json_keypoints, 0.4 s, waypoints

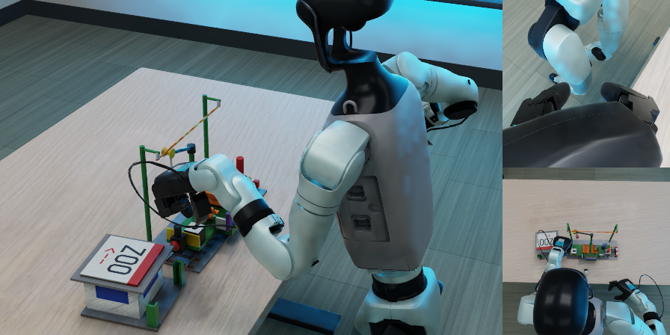R 68 -183 59, -38 53 -76, 81 59 0, 37, tips -12 59 127, -12 104 125, -47 42 56. L 285 72 108, -9 -12 -99, 92 -39 -4, 22, tips 10 65 125, 11 94 129, 46 40 54. Camera -291 1056 861, 37 -79 -50, -91 -42 0
{"right": {"points": [113.6, -246.2, 150.0, 44.8, -199.7, 58.9, 90.6, -166.4, 58.9], "thumb": [-12.0, 59.0, 126.9], "index": [-11.9, 103.6, 125.2], "middle": [-46.9, 42.4, 55.6]}, "left": {"points": [296.0, 86.9, 227.1, 304.0, 64.2, 107.7, 265.6, 80.4, 109.3], "thumb": [10.4, 65.1, 125.3], "index": [10.5, 93.8, 128.6], "middle": [45.7, 39.5, 54.2]}}

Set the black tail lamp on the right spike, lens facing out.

{"right": {"points": [113.5, -246.3, 150.0, 42.1, -201.5, 58.9, 93.3, -164.5, 58.9], "thumb": [-12.0, 59.5, 126.8], "index": [-11.8, 103.2, 125.1]}, "left": {"points": [302.0, 103.6, 233.8, 322.1, 79.3, 115.4, 273.4, 87.1, 115.8]}}
